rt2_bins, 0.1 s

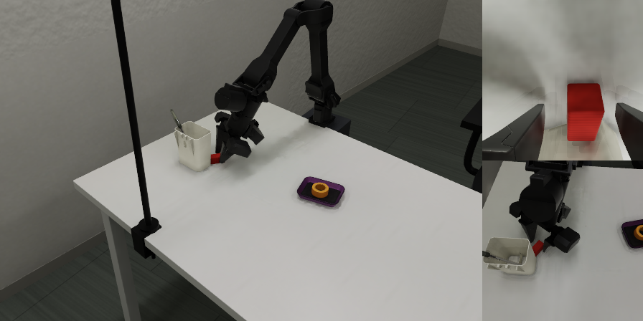R 370 -115 21, 37 -29 -88, 61 79 0, 46. Camera 1213 609 767, -65 -50 -57, -61 79 0

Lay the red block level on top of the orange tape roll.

0 127 128 128 128 129 128 251
